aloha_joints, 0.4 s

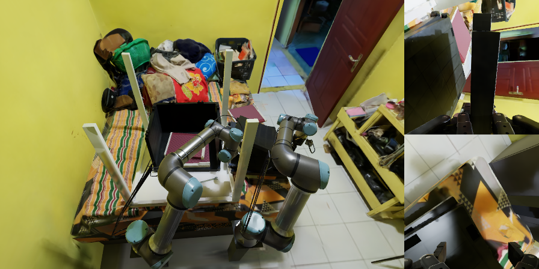R joints -119 -117 -77 -103 98 -81, 427 -657 186, -32 33 -89, -69 56 46, 84. L joints -134 -125 -61 162 -91 271, 510 -370 288, 67 -62 -41, 28 -29 91, 25. Camera -314 -10 1328, 65 -5 -76, -7 -100 0
[-2.345, -2.184, -1.067, 2.828, -1.590, 4.723, 0.29, -2.081, -2.041, -1.345, -1.791, 1.705, -1.413, 0.96]

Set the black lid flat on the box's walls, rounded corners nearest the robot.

[-2.254, -1.846, -1.415, 3.039, -1.546, 4.901, 0.00, -2.262, -2.249, -1.262, -1.692, 2.052, -0.938, 0.96]
